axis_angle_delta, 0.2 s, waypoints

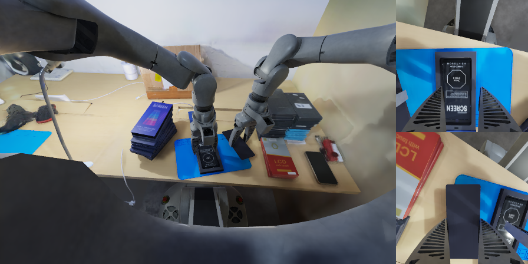R 232 -155 57, -1 12 -99, -41 90 12, 69. L 192 0 47, -1 -4 -100, -16 99 -4, 80. Base. Head 0 47. Camera -234 26 624, 68 0 -73, 1 -100 0

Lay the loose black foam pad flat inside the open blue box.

right position: 0.0 0.0 0.0; gripper: 6.4
left position: 0.1 2.1 1.3; rotation: -0.96 -0.26 0.08 2.9; gripper: 8.1
base: 0.0 0.0 0.0
